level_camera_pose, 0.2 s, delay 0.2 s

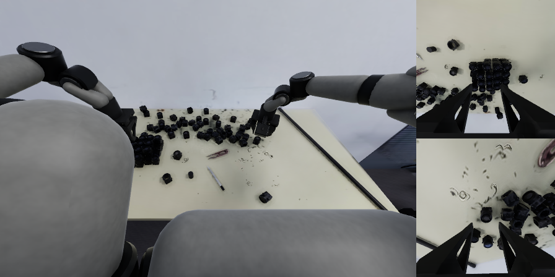R 226 443 460, 0 100 0, -91 0 41, 49. L -271 340 333, 0 100 0, -100 0 0, 54. Base. Camera 510, 0 72 69, 100 0 0
R556611365500600500409500541049 L432585333500600500400500500054 B500500500

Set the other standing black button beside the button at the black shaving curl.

R557612365500600500409500541051 L432585333500600500400500500055
